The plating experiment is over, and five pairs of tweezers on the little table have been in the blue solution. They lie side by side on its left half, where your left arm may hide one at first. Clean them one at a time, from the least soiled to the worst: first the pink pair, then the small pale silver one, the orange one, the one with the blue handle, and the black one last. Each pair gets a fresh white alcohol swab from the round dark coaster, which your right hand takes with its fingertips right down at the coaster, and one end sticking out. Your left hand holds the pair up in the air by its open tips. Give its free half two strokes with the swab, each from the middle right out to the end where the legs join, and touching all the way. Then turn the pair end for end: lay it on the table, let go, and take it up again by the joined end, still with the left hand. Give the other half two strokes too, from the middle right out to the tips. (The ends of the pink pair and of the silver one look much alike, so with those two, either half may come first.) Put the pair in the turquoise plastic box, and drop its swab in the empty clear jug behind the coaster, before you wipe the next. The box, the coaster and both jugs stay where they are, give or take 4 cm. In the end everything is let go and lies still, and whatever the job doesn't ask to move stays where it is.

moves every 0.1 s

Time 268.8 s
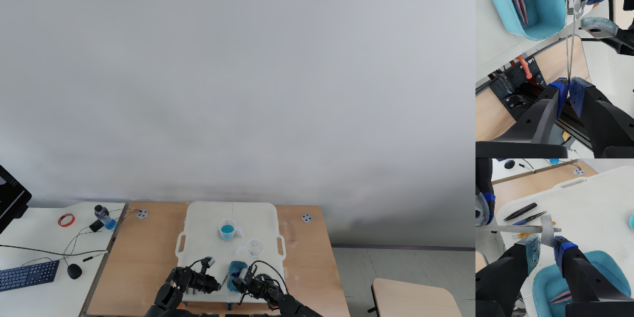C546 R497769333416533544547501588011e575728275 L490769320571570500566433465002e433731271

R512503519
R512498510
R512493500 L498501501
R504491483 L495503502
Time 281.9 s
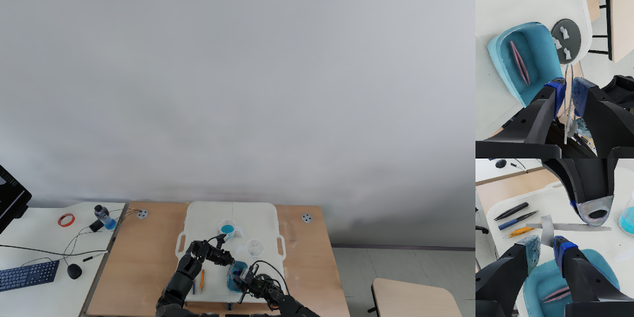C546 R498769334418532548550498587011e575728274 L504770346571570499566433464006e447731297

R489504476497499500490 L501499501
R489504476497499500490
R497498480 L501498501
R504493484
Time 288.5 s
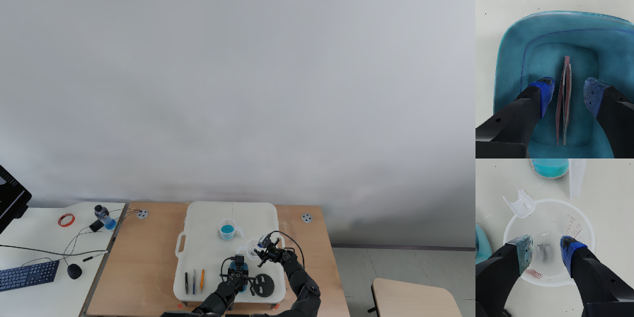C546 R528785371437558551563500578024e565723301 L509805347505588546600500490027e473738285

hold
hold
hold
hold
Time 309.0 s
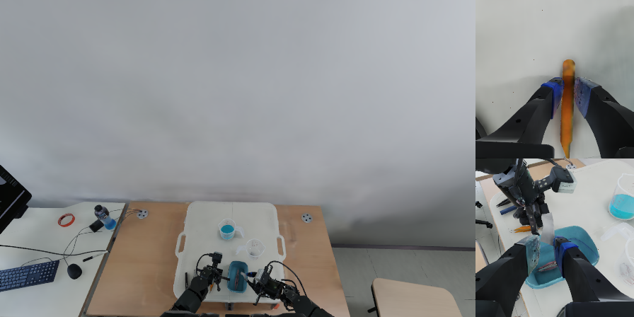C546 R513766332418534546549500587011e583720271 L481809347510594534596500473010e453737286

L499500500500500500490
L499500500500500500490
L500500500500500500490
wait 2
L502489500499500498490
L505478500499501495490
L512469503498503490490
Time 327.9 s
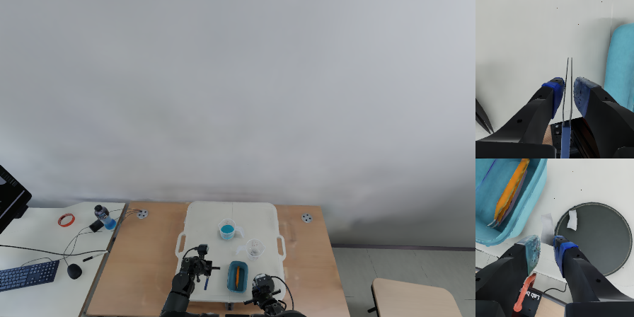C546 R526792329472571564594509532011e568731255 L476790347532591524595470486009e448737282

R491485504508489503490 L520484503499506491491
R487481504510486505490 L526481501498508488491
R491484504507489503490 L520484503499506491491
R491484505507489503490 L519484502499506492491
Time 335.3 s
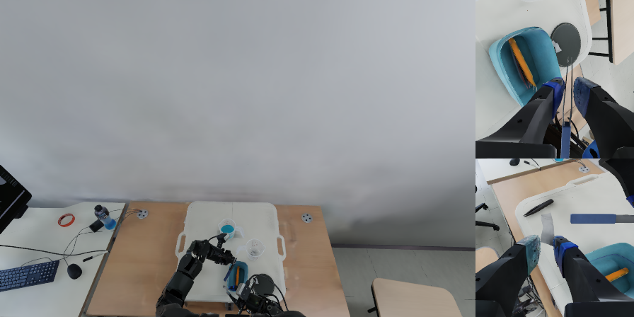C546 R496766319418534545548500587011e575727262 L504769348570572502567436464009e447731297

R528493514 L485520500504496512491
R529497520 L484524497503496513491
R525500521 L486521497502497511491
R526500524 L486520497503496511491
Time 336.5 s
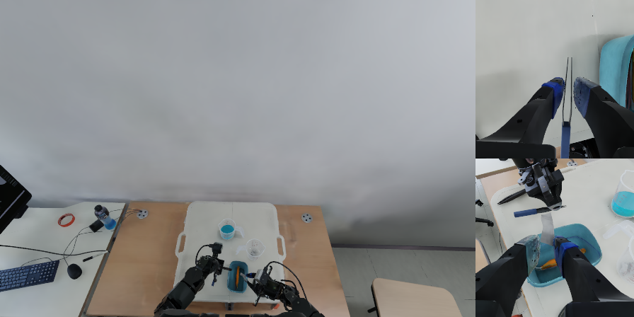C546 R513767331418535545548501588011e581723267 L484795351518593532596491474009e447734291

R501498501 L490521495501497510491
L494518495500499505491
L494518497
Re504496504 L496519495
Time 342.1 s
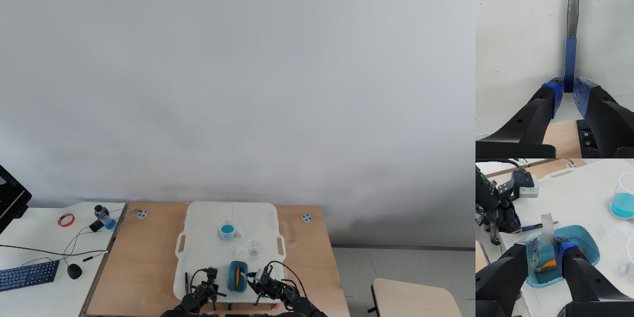C546 R513766331418534545548501587011e582722269 L477809330509594534597499477009e443736274

L501490499500500499491
L502480499499501497491
L508472498498504490491
L513468497497505485491
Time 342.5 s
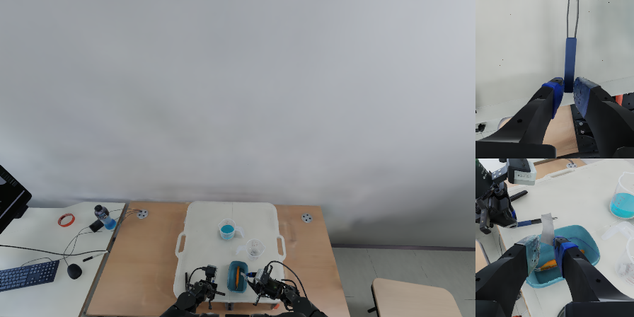C546 R513766331418534545548501587011e582722269 L477802329516594529596491475009e438734273

L512467495496506485491
L515466495496506484491
L514467495496506484491
L513469495497506484491
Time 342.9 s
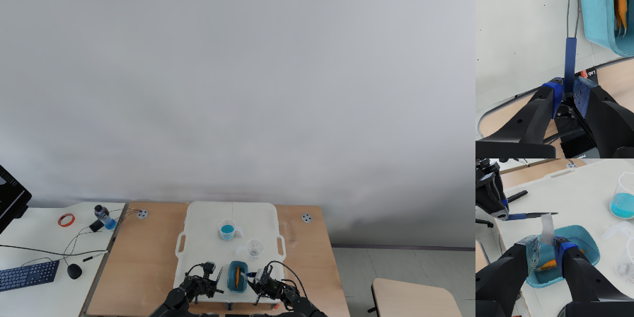C546 R513766331418534545548501587011e582722269 L482789326539590519589468469009e432731273

R488497494 L512470495497506484491
R476493487 L512471494496506484491
R467490481 L512471495496506485491
R467492480 L511474496497505487491
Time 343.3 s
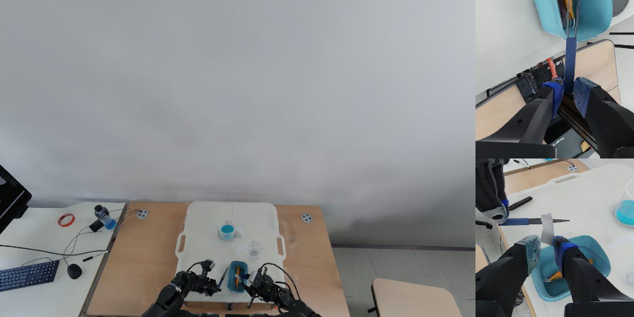C546 R505764328418534546549499587011e580723267 L487779322558581508578447466009e429729272

R476494485 L508481498499503491491
R485500493 L507482499499503491491
R491505499 L508481498498504490491e506504498
R493507501 L507483500499503491491e507506498
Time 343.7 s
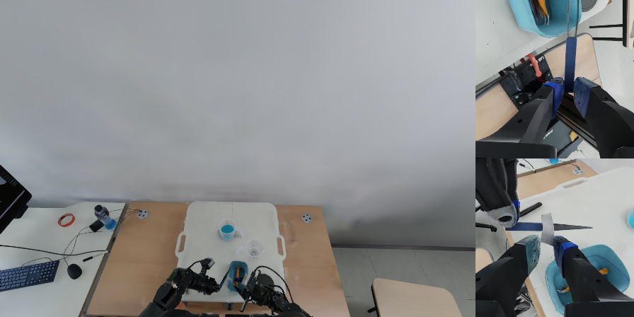C546 R499764326418534546549500587011e578726267 L489772321568574502569437464009e429728272

R495507501 L508485501499501492491
R494506502 L505493498499501496491
R494506502 L503497500
R494506502 L503497501
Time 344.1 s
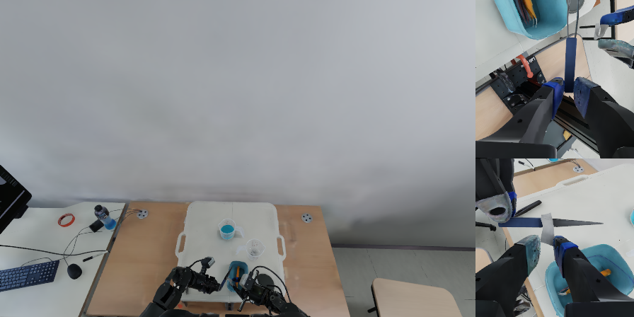C546 R498766326418534546549500587011e576728267 L490769320571571500566434464009e430729272

R496505501 L503498501
R496504501 L503498501e506505498
R496505502 L503498501e506505498
R496505502 L502499500
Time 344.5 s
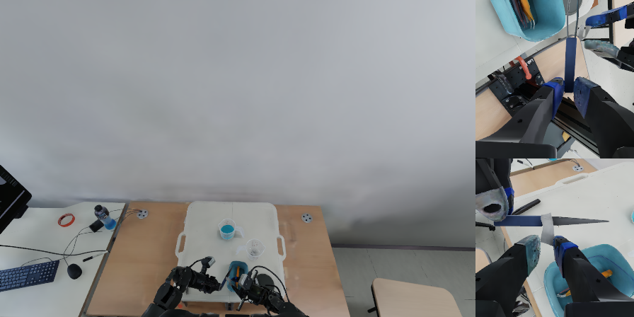C546 R497768327418534546549500587011e574729268 L490769321571570500565433464009e431730272

R497504500
R498502499
R498501499
hold
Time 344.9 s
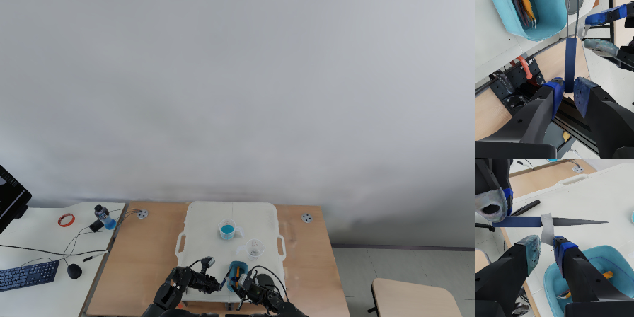C546 R496768328418534546549500587011e574729268 L490769321571570500566434464009e431730272

hold
hold
hold
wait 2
R503502506
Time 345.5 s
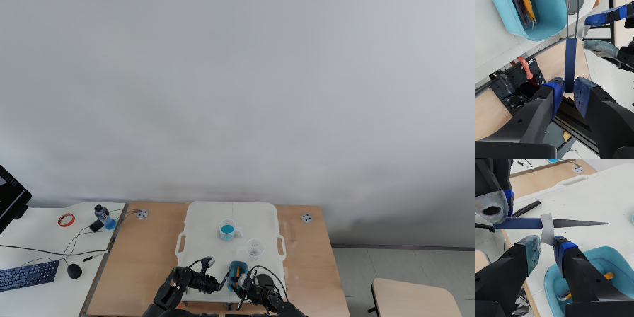C546 R496768328418534546549500587011e574729268 L490769321571570500566434464009e431730272

R506502513
R510501519
R511501521 L502498499
R513502522 L502498499
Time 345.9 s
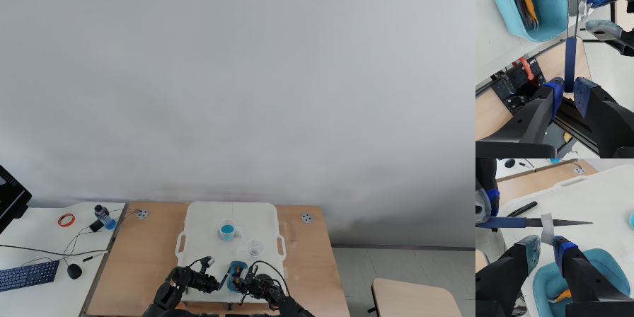C546 R498768332416533544547502588011e573729272 L490769321571571501566434464009e431730272

R512502521 L502499499
R512502521 L501499499
R512502521
R513502521
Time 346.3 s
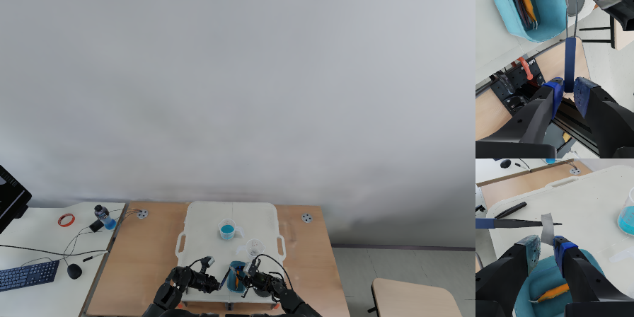C546 R501768339416533544547502588011e573729276 L490769321571570501566434465009e431730271

R513502521
R515498513
R516493504
R505492486 L496504502
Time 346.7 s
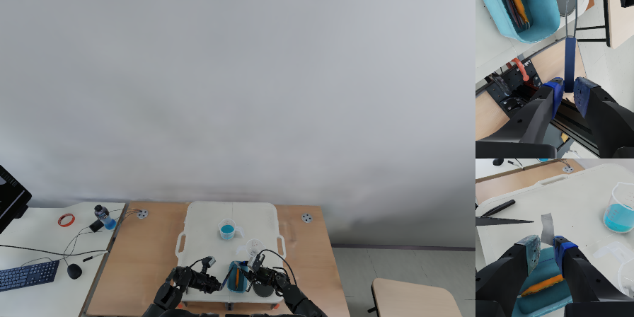C546 R506767343418534546549500587011e574728277 L491768320573568500563432463009e431730271

R493494471 L496504502
R490498470 L497503501
R489501471 L498502501
R486500471 L498501501
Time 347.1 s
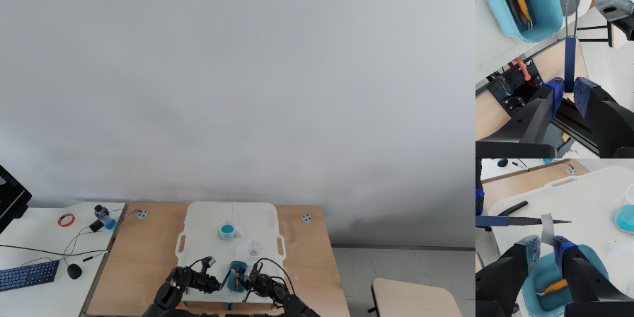C546 R502766333418534546549499587011e576727271 L491768321572569500564433463009e431730271

R487500474
R490502485
R491504492
R490505498
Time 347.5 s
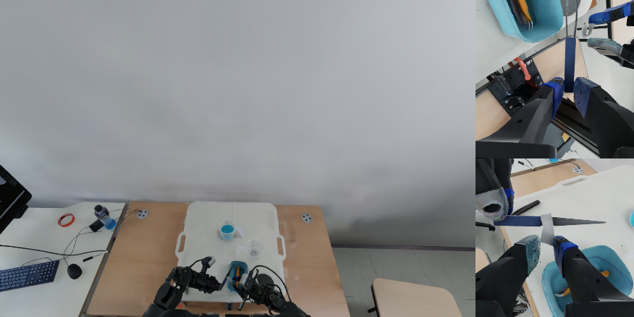C546 R498767327418534546548499588011e575728268 L491768321572569500565433464009e431730271

R492508502
R500505510
R506501516 L502498500
R510500520 L503498499
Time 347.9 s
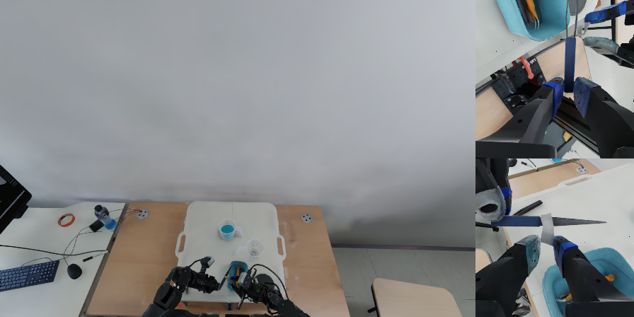C546 R496769328416533544547502588011e573730270 L490770321570571501567434465009e431730271

R511500521 L503498499
R512500521 L502498499
R512500521 L502498499
R512501521 L502498500
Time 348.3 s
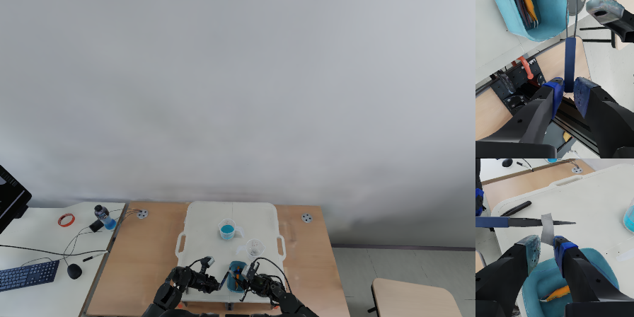C546 R500769336416533544547502588011e573729274 L490769321571571501566434465009e431730271

R511501521 L502499500
R512501521
R512501521
R514497512
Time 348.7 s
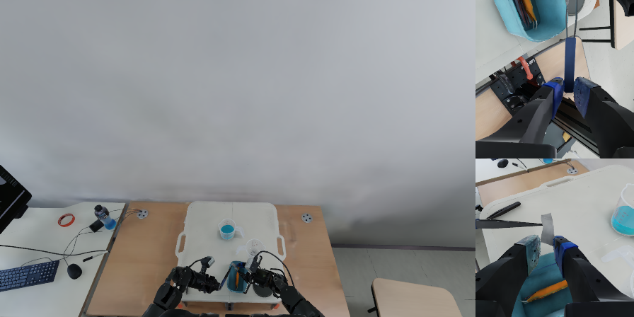C546 R503769343417533544547501588011e573729278 L491769321572569500565433464009e431730272

R516493503
R517495504500502499490e513489503 L499506503499498507491
R516500509499502498490e509491507 L501509505499496511491
R519504516499502496490 L509508507500496513491
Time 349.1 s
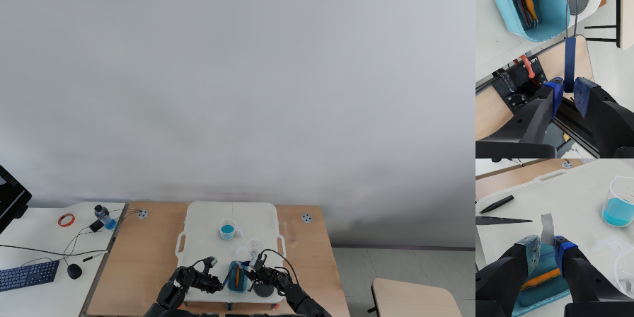C546 R509768345419536545549501587011e576726279 L492771321566576501571439466009e433731273

R524504521499503496490 L511510508500496516491
R526506523499504496490 L513509508500496516491
R527506524498505496490 L513509509500495517491
R525505523498504496490 L513509509500495517491e513502527
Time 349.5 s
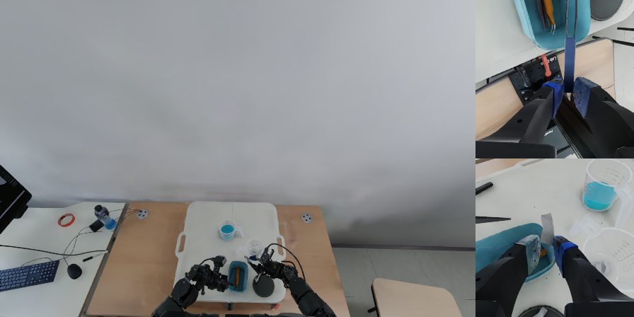C546 R517772351422542547552501585011e576725282 L496774323548588504584455471009e439734279

R525504523499504496490e502491516 L513509509501496517491e514500529
R524504523499504497490e502491518 L509511510501496518491
R525505523499503496490 L511511509500495517491
R525507524498504496490 L510511509500495517491
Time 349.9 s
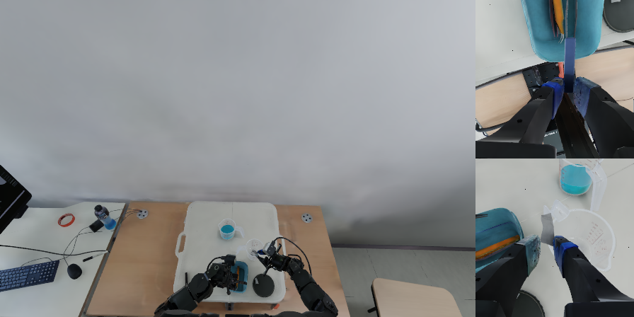C546 R529775361428549549557501582011e576723289 L502779326524597506595478477009e448735290

R520507524498504496490 L508512508500495518491
R510513523498504496490 L507517508500495516491
R504516522498505495490 L510521505499495512491
R499510513498503498490e490497516 L503515503499497508491
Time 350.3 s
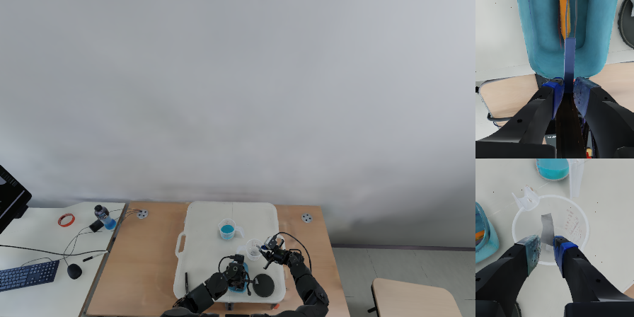C546 R533780368433555551561500580011e571723296 L506784329505600508598496481009e460736293

R497505508499502499490e495495512 L499515501499498504491
R497506506 L497518502
R495505505500501499490 L497518502
R494504503 L498515499
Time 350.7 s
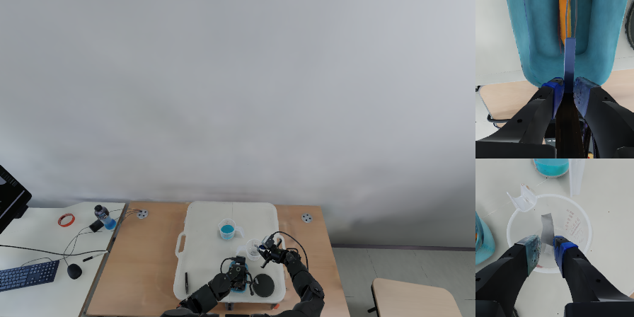C546 R531784370435557550562501579011e568723300 L507790329502600507598499482009e463736292

R497502504500502499490 L497512500
R498502503 L497511500
R497501503 L497510500e506503493
R496501503 L497509500e506503493
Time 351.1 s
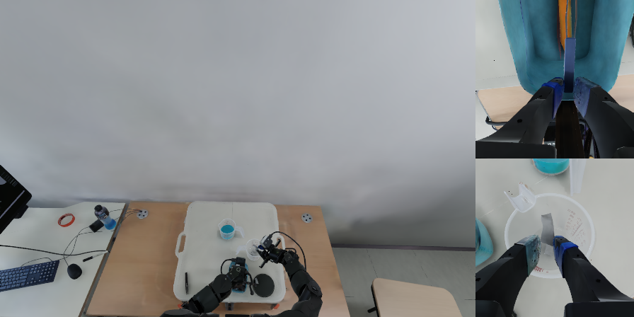C546 R530785370436559550563501578011e566723300 L507794329502600507598499482009e465737291

R498501503500501500490 L497510500
R498501503 L496509501
R499500503 L496505500
L497503500
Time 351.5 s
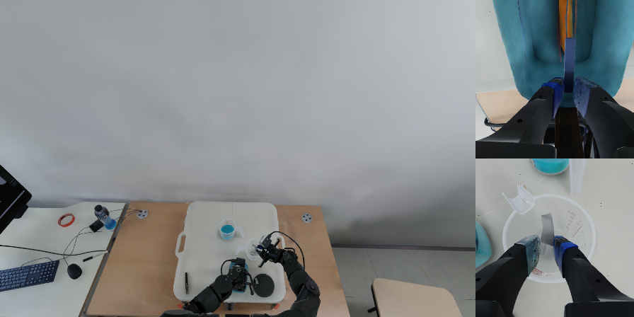C546 R529786371437559550563501578011e565723301 L507796329502600507598499482009e466737290

R501499501 L497502500
R500498501 L496502500
R500498501 L496502500
R500498501 L496502500
L497501501
L498501500
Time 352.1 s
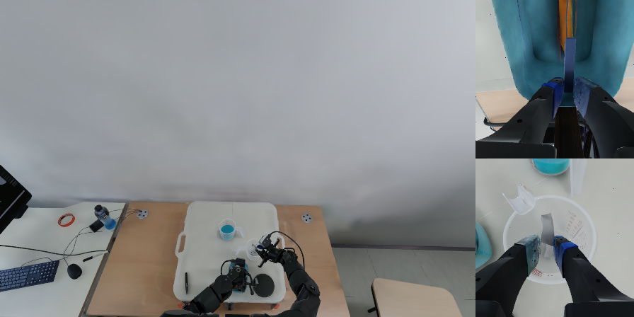C546 R529786371437559550563501578011e565723301 L507796329502600507598499482009e466737290

hold
hold
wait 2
R501500500500500500514 L500500501500500500519
R501500500500500499514 L500500501500500500519
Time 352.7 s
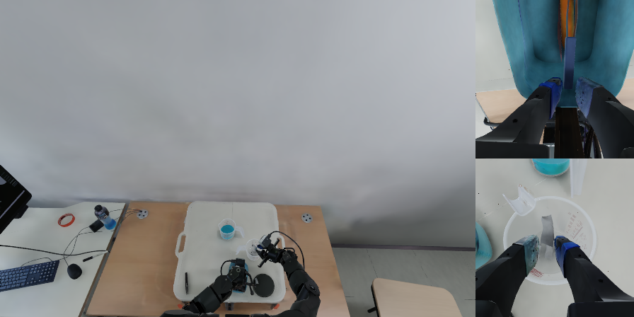C546 R529786371437559551563500578018e565723301 L507796329502600507598499483019e466737290

R501500500500500500511 L500500501500500500514
hold
hold
hold
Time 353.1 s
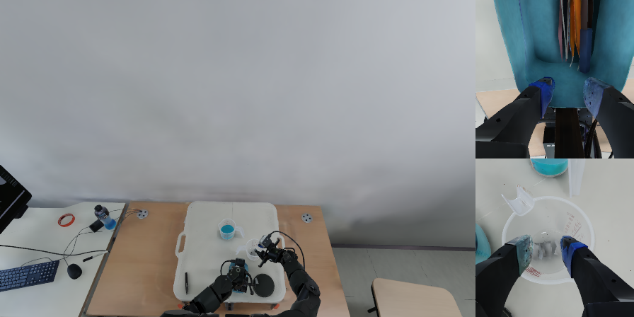C546 R529786371437559551563500578024e566723300 L506796329502600507598500483027e466737290

hold
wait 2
R504498489498504499500 L498486500
R508494479497507497500 L496472500
R509495471496508497500 L484472503504498499500
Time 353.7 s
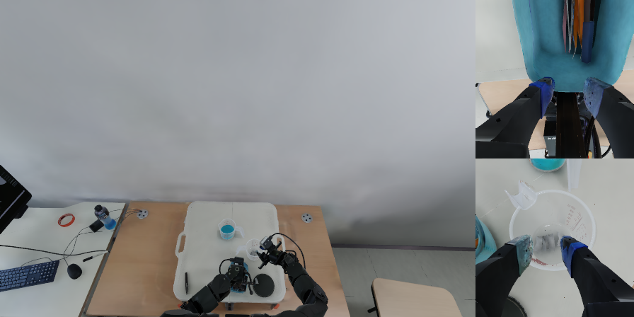C546 R530784368441561553567500574024e571723296 L505792328501600505599500484027e464737291

R506497469495509498500 L473481502506496499500
R503497469495508498500 L466487498504495501500
R500499471496508498500 L466494496503495500500e474501484
R498501474496508498500 L466499498504496500500
